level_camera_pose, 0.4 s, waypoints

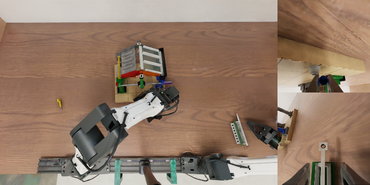R 502 737 111, -60 37 71, 60 80 8, 35. L -6 737 222, -41 82 41, -76 -5 -65, 10. Camera 784, 0 94 33, 100 0 0
R626684278440537571560580508035 L499684305459582541424495435010

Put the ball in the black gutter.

R626684278440537571560580508034 L511678300474586543430515430009
